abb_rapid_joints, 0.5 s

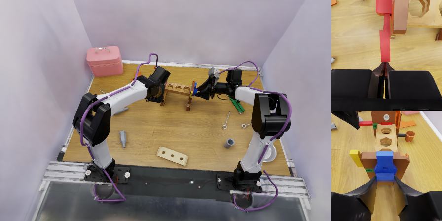R joints 5 112 71 3 -72 -38, 425 -111 127, 16 97 -19, 99 -16 2, 34. L joints -34 100 78 -35 -14 -21, 366 98 115, 57 -8 -81, -15 -99 0, 0. Camera -171 36 843, 54 2 -84, 6 -100 2
T_ROB_R: MoveAbsJ [4.9,112.0,70.6,3.2,-72.0,-38.3], vmax, fine, tool0;
T_ROB_R: g_MoveTo 33.8;
T_ROB_L: MoveAbsJ [-34.0,100.0,77.9,-34.9,-14.2,-21.5], vmax, fine, tool0;
T_ROB_L: g_MoveTo 0.0;

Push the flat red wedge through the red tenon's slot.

T_ROB_R: MoveAbsJ [5.1,112.4,71.2,1.4,-73.3,-38.7], vmax, fine, tool0;
T_ROB_R: g_MoveTo 0.0;
T_ROB_L: MoveAbsJ [-33.6,100.0,78.9,-35.1,-15.0,-21.7], vmax, fine, tool0;
